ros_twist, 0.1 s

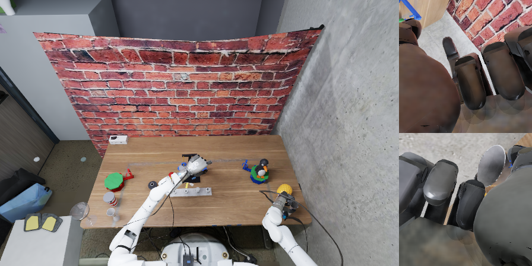R 382 -605 132, -12 -96 -26, -99 13 -2, 38, tips -68 -140 229, -65 -191 230, -30 -140 134, -6 -137 140, 10 -146 127. L 571 -92 280, 50 -33 -80, 64 -47 60, 32, tips -60 150 218, -59 191 219, -28 154 120, -7 157 116, 12 162 110. Camera -71 -41 1339, 65 0 -76, -2 -100 -1

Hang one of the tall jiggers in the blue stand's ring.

right_twist: {linear: {x: 0.074, y: 0.077, z: 0.019}, angular: {x: 0.09, y: -0.14, z: 0.07}}
right_gripper: {position: 0.000}
right_thumb: {thumb_x: 0.000, thumb_y: 0.000, thumb_z: 0.000}
right_index: {index_x: 0.000, index_y: 0.000, index_z: 0.000}
right_middle: {middle_x: 0.000, middle_y: 0.000, middle_z: 0.000}
right_ring: {ring_x: 0.000, ring_y: 0.000, ring_z: 0.000}
right_little: {little_x: 0.000, little_y: 0.000, little_z: 0.000}
left_twist: {linear: {x: 0.000, y: 0.000, z: 0.000}, angular: {x: 0.00, y: 0.00, z: 0.00}}
left_gripper: {position: 0.034}
left_thumb: {thumb_x: 0.000, thumb_y: 0.000, thumb_z: 0.000}
left_index: {index_x: 0.000, index_y: 0.000, index_z: 0.000}
left_middle: {middle_x: 0.000, middle_y: 0.000, middle_z: 0.000}
left_ring: {ring_x: 0.000, ring_y: 0.000, ring_z: 0.000}
left_little: {little_x: 0.000, little_y: 0.000, little_z: 0.000}
